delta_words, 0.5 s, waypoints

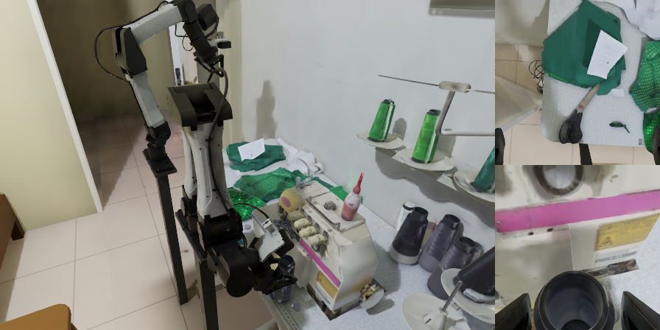R 91 560 470, 84 48 23, 26 0 -96, 62. L -124 262 1161, 40 89 21, 50 -2 -86, 98. Camera 659, 0 51 86, 100 0 0

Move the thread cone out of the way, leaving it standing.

R near 1 tipaway 0 close 21 L right 0
